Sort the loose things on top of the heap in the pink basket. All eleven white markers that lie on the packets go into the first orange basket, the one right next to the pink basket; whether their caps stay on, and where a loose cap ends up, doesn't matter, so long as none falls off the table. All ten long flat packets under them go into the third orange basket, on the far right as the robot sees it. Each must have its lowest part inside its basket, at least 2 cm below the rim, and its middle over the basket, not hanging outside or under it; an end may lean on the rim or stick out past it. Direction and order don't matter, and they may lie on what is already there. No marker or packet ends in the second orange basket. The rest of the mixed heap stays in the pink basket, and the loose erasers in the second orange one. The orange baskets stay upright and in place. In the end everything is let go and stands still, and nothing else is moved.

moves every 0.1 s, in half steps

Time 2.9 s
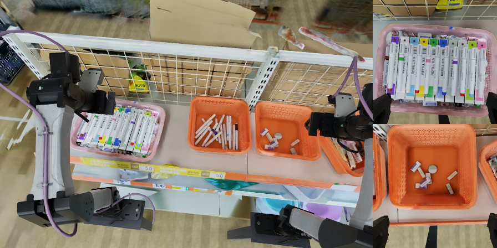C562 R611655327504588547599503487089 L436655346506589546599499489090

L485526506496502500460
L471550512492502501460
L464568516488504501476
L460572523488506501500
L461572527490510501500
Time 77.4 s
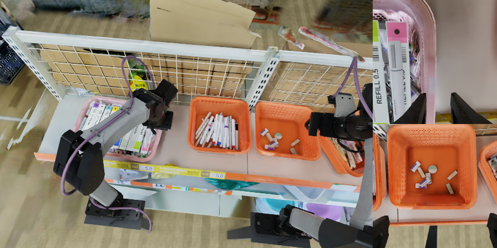C562 R611655327504588546599503487089 L481696347505598521599499484023

L447496492504506502500
L465496496504506500500
L475498497504506500500
L480500498504506498500
L480502498
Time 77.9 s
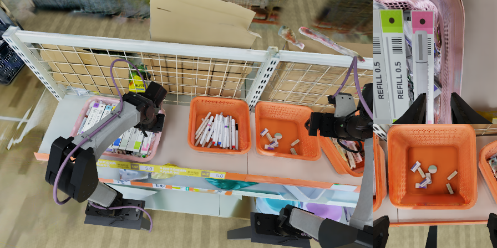C562 R611655327504588546599503487089 L473698346503598521599500483023

L482502498
L486498500504504498500
L488498499503504496500
L488498499503504496500
L488498499502504496500
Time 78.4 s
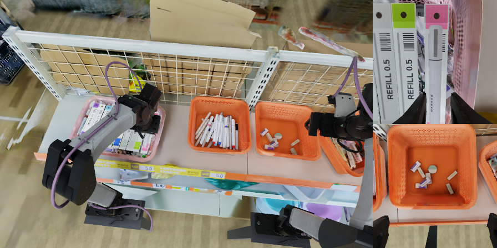C562 R611655327504588546599503487089 L470699345503598522599501483023

L494496501502504496500
L500494500502504496500
L502494498502504496500
L504494498502504496500
L504492498502504496500
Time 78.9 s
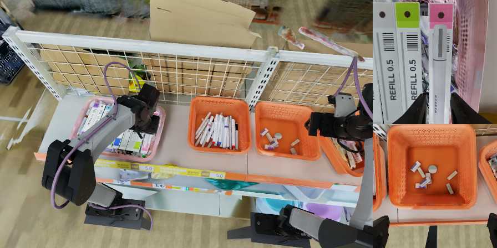C562 R611655327504588546599503487089 L469700346502597522599501483023

L504492500502504496500
L504492500502504496500
L502496500
hold
hold
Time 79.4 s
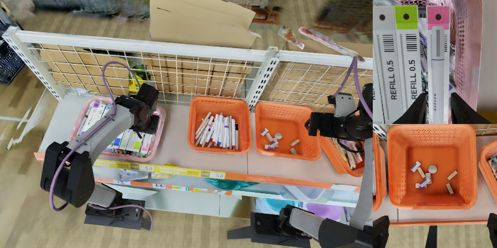C562 R611655327504588546599503487089 L469699346504597523598500481023

hold
hold
L498520498
L498540498
L498546498
L503538506
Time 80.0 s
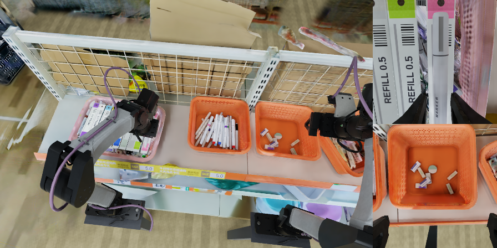C562 R611655327504588546599503487089 L468704344504598522598500481023

L505522511
L505516511
L503512508
L502512504
L500512502
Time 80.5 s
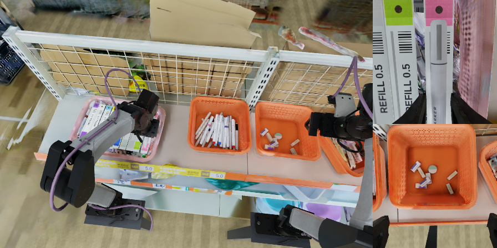C562 R611655327504588546599503487089 L469705345505597525598500481023

L500512500
L500510498
L500506498
L500504498498500500486
L500504498498500500486
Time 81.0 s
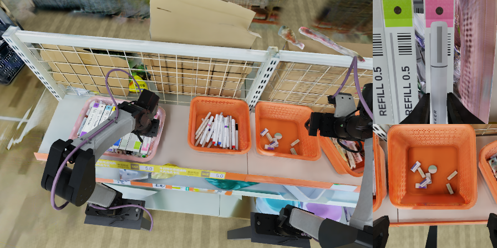C562 R611655327504588546599503487089 L469706346505597525598500481014

L500504496496500500493
L500504496
L500504496
L500504496
L500480496496500500505
L500456496
L500432496
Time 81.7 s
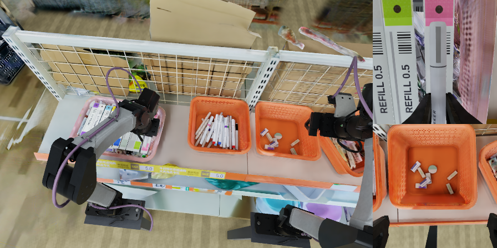C562 R611655327504588546599503487089 L469704346504597522598500481013

L500414498
L498430498
L495454493
L495472491
L495474495
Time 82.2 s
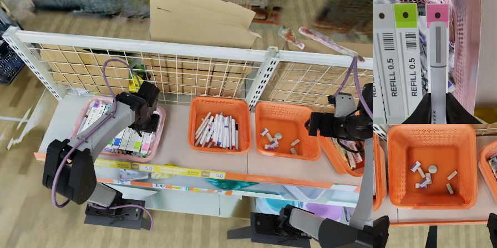C562 R611655327504588546599503487089 L469698345503598520598500481013

L498472500508500497500
L498472502508500497500
L500472504508500497500
L501478506508500497500
L501488506
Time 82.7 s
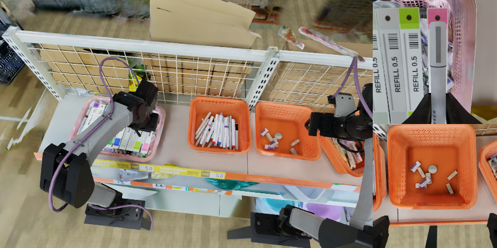C562 R611655327504588546599503487089 L469694345505597522598500481013

hold
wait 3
L531500508
L560500515500502496500
L579502519
L589508519495500495500
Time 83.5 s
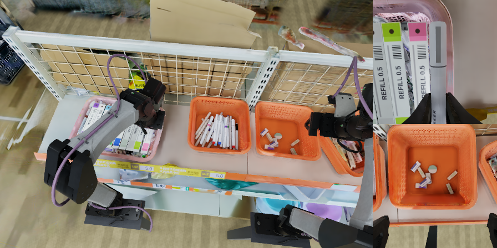C562 R611655327504588546599503487089 L477693347507597523598498478013

L587512518495498495500
L589510519495496493500
L591510517495496493500
L593510519495496493500
L591510517495496495500
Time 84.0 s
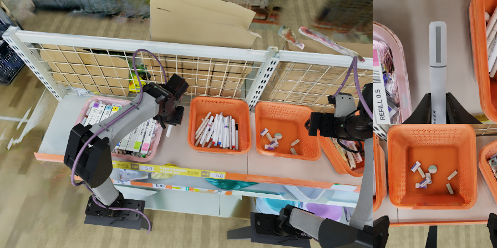C562 R611655327504588546599503487089 L495692352512597523597494476013

L590512515495498495500
L590514511493498495500
L586516510491498495500
L586524508492498497500
L585530506492498497500
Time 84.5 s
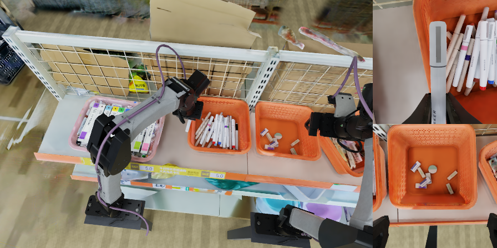C562 R611655327504588546599503487089 L513692356518596523596488474013

L585536504490498497500
L579552501490498499500
L572566497492496501500
L561584491492496503500
L556584493496496502500
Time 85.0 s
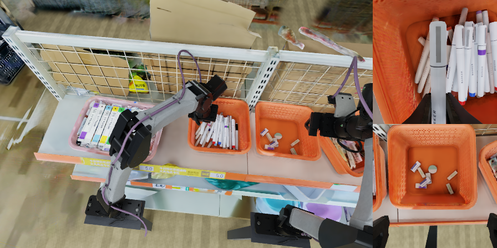C562 R611655327504588546599503487089 L527700356519596519595487473013

L550576498
L542566501
L531552502
L524550501
L520548500
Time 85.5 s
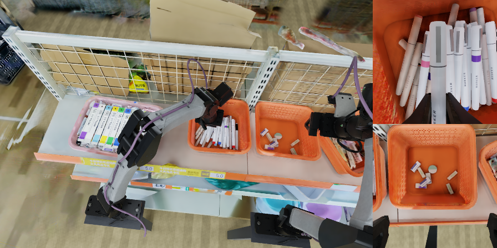C562 R611655327504588546599503487089 L533707356521596520595485474013

L518550500
L516550498
L514548498498496504500
L514546498
L514544498
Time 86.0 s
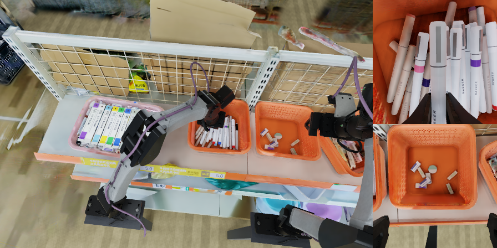C562 R611655327504588546599503487089 L535711356521596519595485474013

L514542496
L510538497
L508532497
L506528499
L504528498
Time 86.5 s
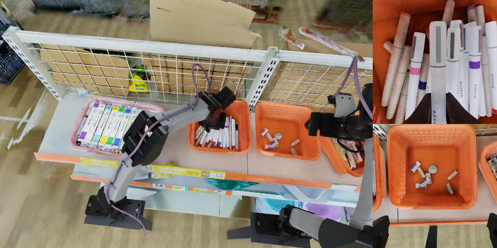C562 R611655327504588546599503487089 L537713356521596519595484474013

L504528498499498506500
L502526498
L502516500
hold
L500496502
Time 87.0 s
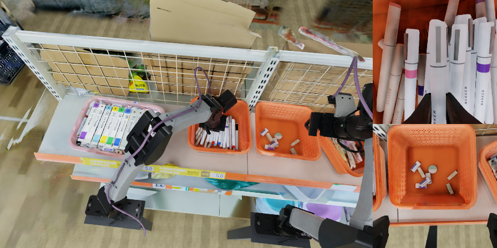C562 R611655327504588546599503487089 L537717356518597519596487475013

L500496502
hold
hold
hold
L500500498500500500518
L500500498500500500518
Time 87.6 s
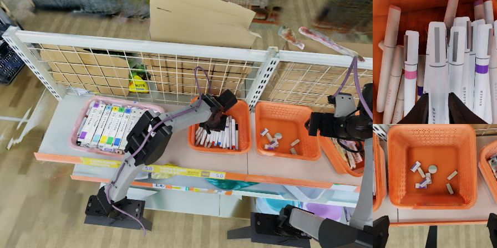C562 R611655327504588546599503487089 L537716356518596519596487475024

L500498498500500500512
L500500498
hold
hold
L484476500
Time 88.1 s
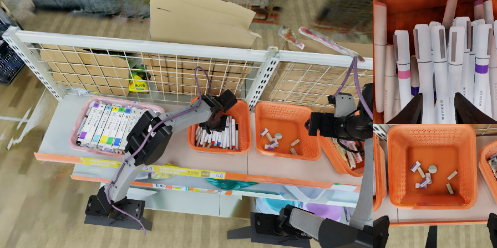C562 R611655327504588546599503487089 L537716356518596519596487475030

L470454502496500500500
L456430501
L450404500494500501500
L444386505
L444384501496502497500
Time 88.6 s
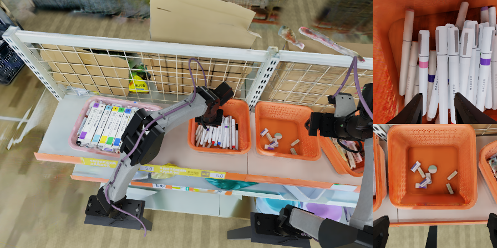C562 R611655327504588546599503487089 L531707357516597518597488477030

L431404492492502501540
L422420487490504501540
L409444483488504503530
L401458482488504501510
L397476478488504501505
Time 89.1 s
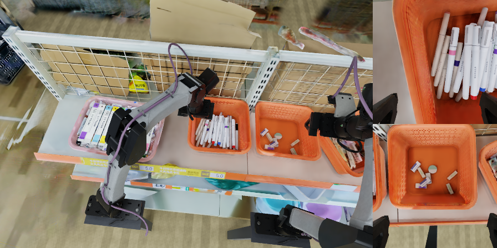C562 R611655327504588546599503487089 L516695358514598515597489480078

L401486478488504501500
L405490479490506501500
L409490481492506499500
L409488481492508497500
L409486481494506497500
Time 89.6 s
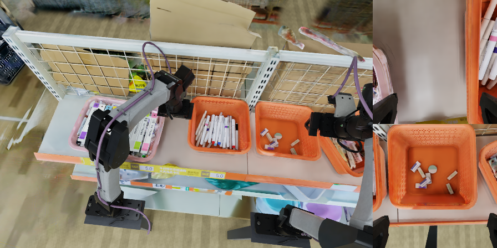C562 R611655327504588546599503487089 L496695357511599510598491482078

L411488483494508497500
L411490481494508497500
L413492480492508497500
L413492478492508497500
L413492476492508497500
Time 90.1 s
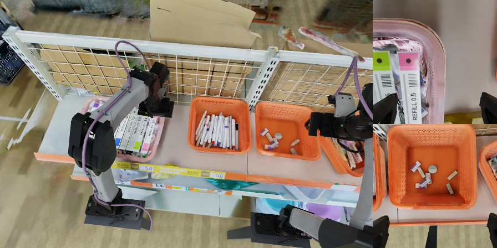C562 R611655327504588546599503487089 L478695358510599508598491484078

L412492474492508497500
L414492472492508497500
L414494472492508497500
L416496472490508497500
L416494472490508497500
